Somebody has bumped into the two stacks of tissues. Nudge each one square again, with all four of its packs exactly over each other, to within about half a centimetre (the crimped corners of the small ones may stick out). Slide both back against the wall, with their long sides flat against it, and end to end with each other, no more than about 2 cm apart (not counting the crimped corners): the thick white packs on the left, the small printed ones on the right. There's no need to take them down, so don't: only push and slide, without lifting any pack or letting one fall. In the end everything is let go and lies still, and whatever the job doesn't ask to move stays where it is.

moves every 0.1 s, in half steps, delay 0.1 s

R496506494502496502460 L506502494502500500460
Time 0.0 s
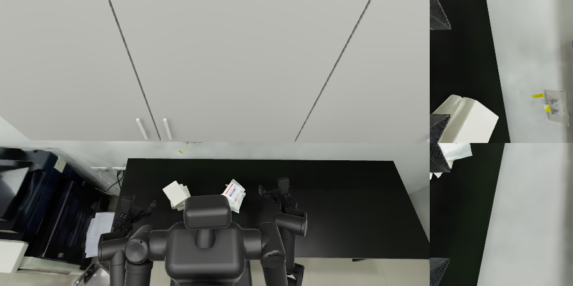C558 R570800380476560576596503528108e567784255 L408795356522554581597499474108e419761224

R489514491504492504460 L511504489504500500460
R482532477504484506460 L524510476506500496460e515440461
R476542472507478508469e505462433 L532512468508502495460e516420453
R475556460509476509484e517452429 L538522451508502495469
R474562454509472509493 L542524449510500495480
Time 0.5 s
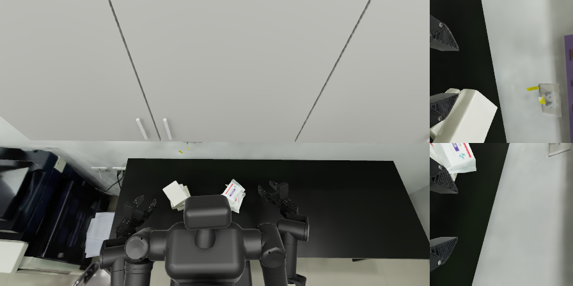C558 R564805376460550577590504544058e567779247 L414795351524547585596501473052e423750217

R483550465502482506500 L531520464504500494490e500434474
R482546469505480508500e531472482 L531520464504500494500e492440481
R465546467511470509500e543472487 L541516457510502495500
R481548467502480506500 L529518464506500496500
R478544470505480508500 L530516472506500496500e483466493
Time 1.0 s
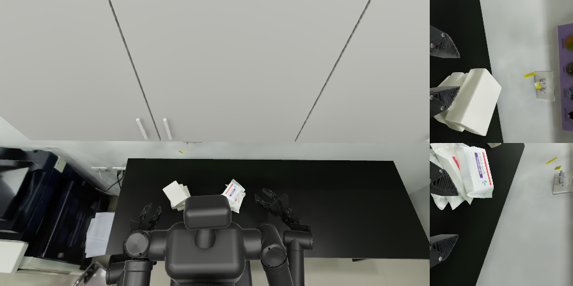C558 R558817368441542569578506562056e573773240 L422799342526539588596500472043e428737212

R467546466513472509500 L540514471510502495500e476468496
R480542477507482508500e529496514 L534520473504502496500
R478538480507482508500e532500524 L533518485504500496500
R465546467511470507500 L543514491508500497500e474500504
R476540478507480508500 L532512494506500498500e452494506
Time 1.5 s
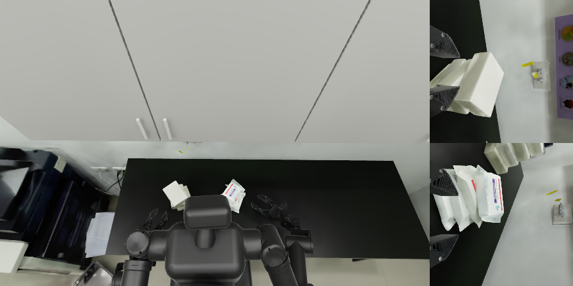C558 R550826360424530558561505579056e577774245 L430801338525531592596501473043e426733211

R479534494506484506500 L538514497502504496500
R473536492509480507500 L540514505504502498500
R473540494509482507500 L537512507506500498500e467518511
R480532502506486506500 L529508506e451512512
R482524505504490504500e505516540 L530508504502504498500
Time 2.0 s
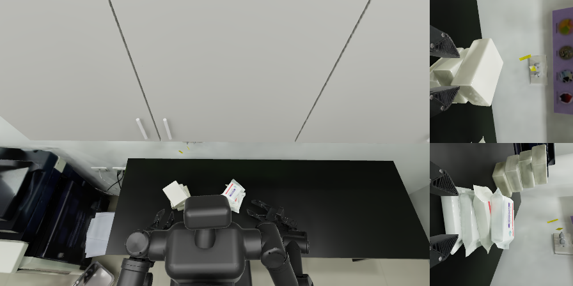C558 R545835357415523547549502587056e576780255 L438804339527528592596500472043e418736213

R484518505504492502500e504512532 L522506504
R488516503502494502500 L514506503e459510513
R490514503502494502500 L512504503502500498500e449506516
R494508502 L514502499
R494506504 L508502499
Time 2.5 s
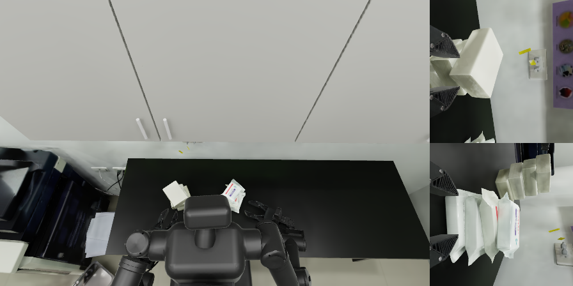C558 R543839358412521543544501590056e576783261 L442805340528526592596499471043e410737216

R492506505502498502500 L508502501e479504510
R490508505 L508504501e473506512
R492508505502496502500 L512504501502502500500
R492508503e505502518 L510502501
R496502504 L504502502
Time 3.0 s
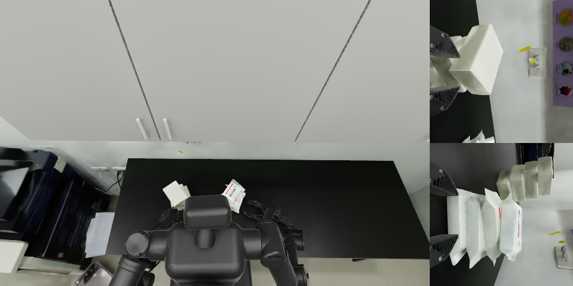C558 R541841358411519542542500591056e576784264 L443806340528526592596500471043e407738217

R498500502
hold
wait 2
R494502504 L501500508
R489504509 L499502518
R479508512 L498502532
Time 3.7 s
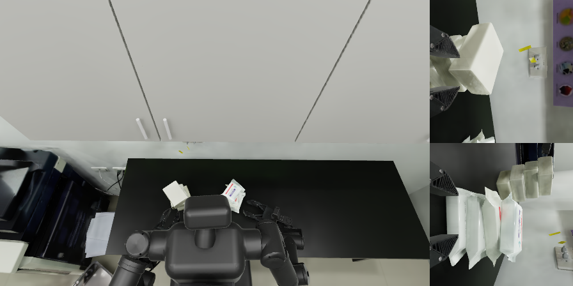C558 R540841359411519541542500591056e576785265 L443806342528526592596500471043e407741218

R469512516 L497500540
R465510515500508502500 L497496540
R463506513500514502500 L497496536
R462504501498522502500 L499496534
R464502497498530500500e477486440 L498496532
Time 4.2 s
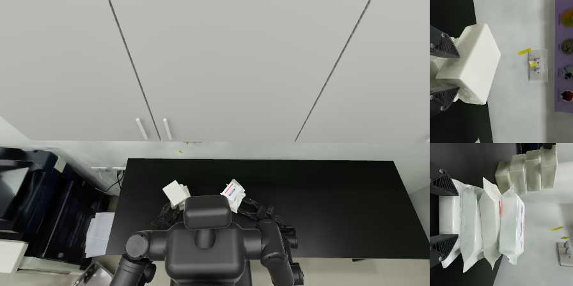C558 R532843364416519550551499586056e570785262 L443807350528526592596499471043e406747220

R465502493498534500500e479482435 L498494526
R461504489498532502500 L500496520
R461502493498532502500 L496498500502504500500
R464502499498534502500e467486456 L491498483502508500500
R466500503500536502500e475486464 L479508461502514500500
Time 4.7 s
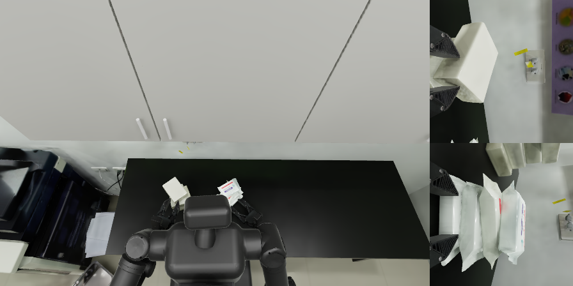C558 R526843365434519573574499567056e562783250 L442806353530524592595499470043e404750223

R460502499498532502500 L474512448502520498500
R462500505498532502500 L468534454502524500512
R467500511500534502500e457496483 L468546468502528500512
R471500512500534502500e469498492 L467560488504530500510
R465502509498530502500 L468566502506530500500
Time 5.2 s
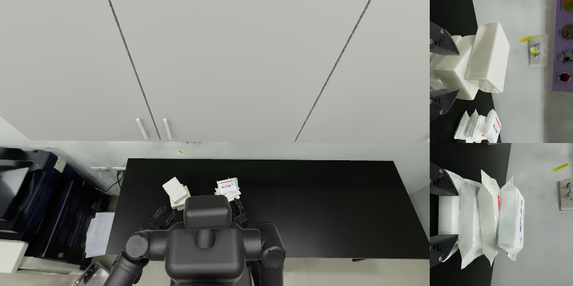C558 R519843368464519591593499537056e551782244 L436814343552520583585498448053e395749228

R474500506498518502500 L479546508504518500500
R479500510500520502500e492504507 L481546511504520498500
R485502517500530500500e501512518 L483556511506528496500
R471500510500516502500 L481544515504518500500
R475496514500514502500 L492536527504516500500
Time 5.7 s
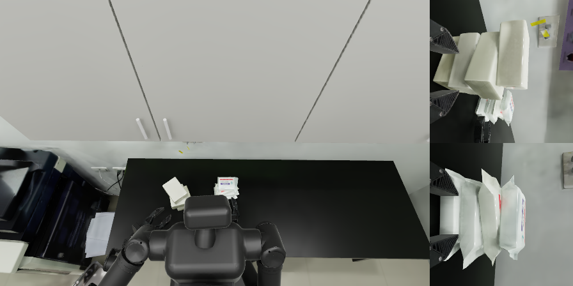C558 R513843371484519597599500517056e546783246 L430827346567516572573498432054e389762242

R485500519500522500500e494516527 L500538530504522498500
R479498520500516502500e504516530 L496530530504516500500
R481498517500506502500 L498520532504510500500
R491500517500506500500 L504516528502510498500
R495500516e514512525 L504512528502508498500
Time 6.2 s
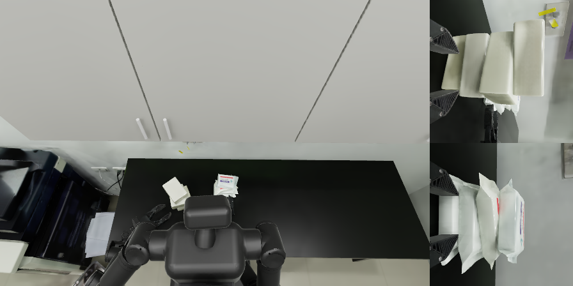C558 R512844375497519598600500503056e546786251 L431834352577513563563499423054e389771253

R495500514500504500500e528512528 L504512522502506500500
R493498513 L503510518502506500500
R490498507 L505506512
R498502504 L503504510
R500502506e534508527 L505504508500504500500
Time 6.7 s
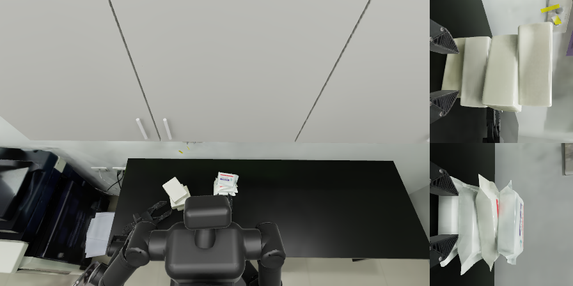C558 R511843378499519598600500501056e549788255 L431836356579512560560500420054e390775259

R501502508e543510535 L505506508
R493496511 L503506510500504500500
R493498509 L503506508
R498500504e524506526 L501504508500502498500
Re524504524
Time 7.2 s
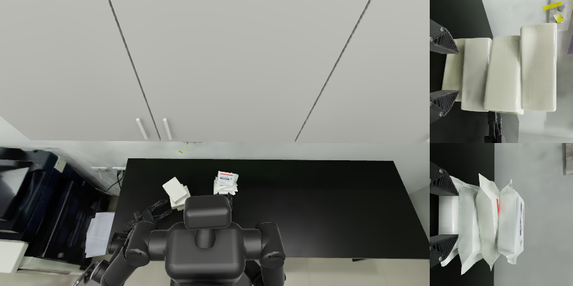C558 R511844379500519598600501500056e554789259 L432837358581512557558499418054e391777262

R494498502
hold
hold
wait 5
R502500506 L508500505
R503500510 L517500511
